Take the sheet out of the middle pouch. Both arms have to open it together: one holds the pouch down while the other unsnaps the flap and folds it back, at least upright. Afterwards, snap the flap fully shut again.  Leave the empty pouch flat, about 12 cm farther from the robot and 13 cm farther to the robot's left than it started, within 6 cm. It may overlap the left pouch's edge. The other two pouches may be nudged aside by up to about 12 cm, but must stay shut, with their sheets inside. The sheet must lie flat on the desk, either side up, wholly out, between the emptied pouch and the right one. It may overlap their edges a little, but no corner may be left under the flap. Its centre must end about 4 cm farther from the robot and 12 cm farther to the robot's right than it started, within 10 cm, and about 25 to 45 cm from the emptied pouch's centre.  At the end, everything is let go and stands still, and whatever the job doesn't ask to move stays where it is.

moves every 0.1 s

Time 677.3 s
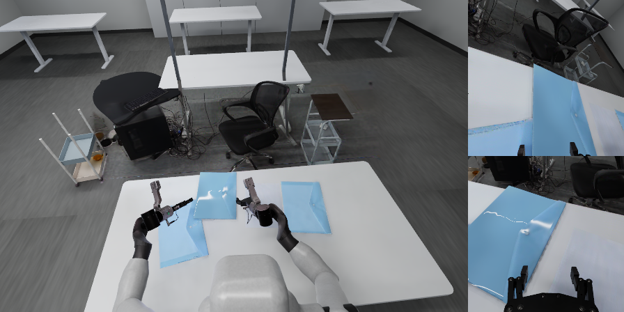C546 R508763430469557576593500538066e579738321 L431763424539556573583444499070e405730297

L492490488
L496496493
L498499497
hold
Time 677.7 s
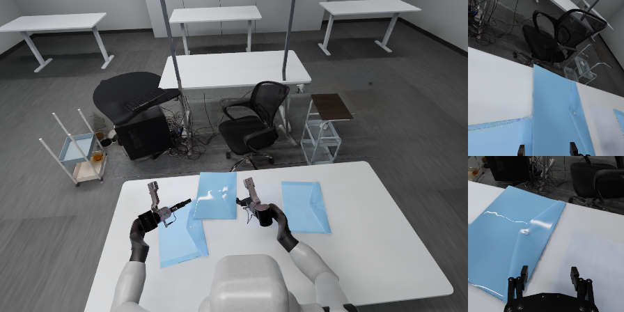C546 R508763430469557576593500538066e579738321 L430762422539556574583444499070e403730294

hold
hold
hold
hold
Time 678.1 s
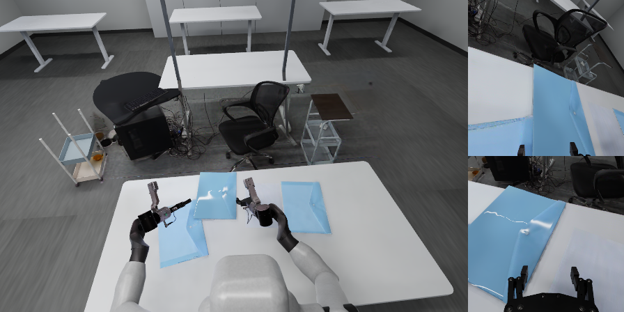C546 R508763430469557576593500538066e579738321 L430762422539556573583444499070e403730294

hold
hold
hold
hold
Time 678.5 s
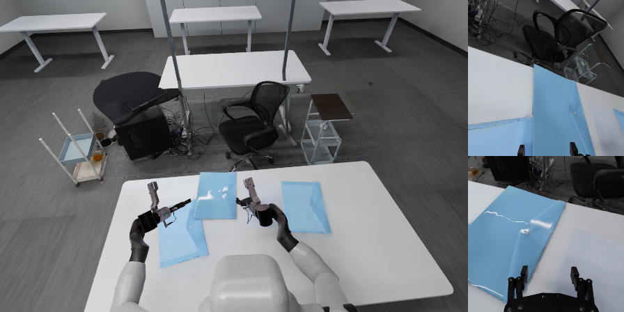C546 R508763430469557576593500538066e579738321 L430762421539556573583444499070e403730294

hold
hold
hold
hold
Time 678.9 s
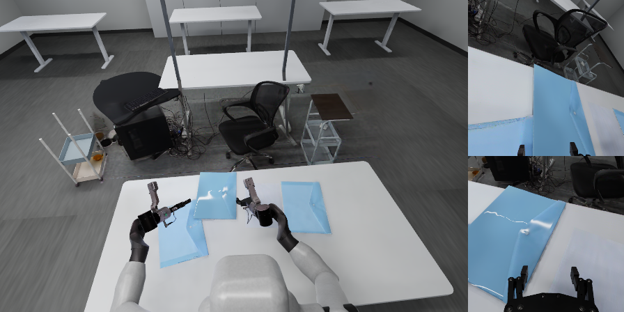C546 R508763430469557576593500538066e579738321 L430762421539556573583444499070e403730294

done
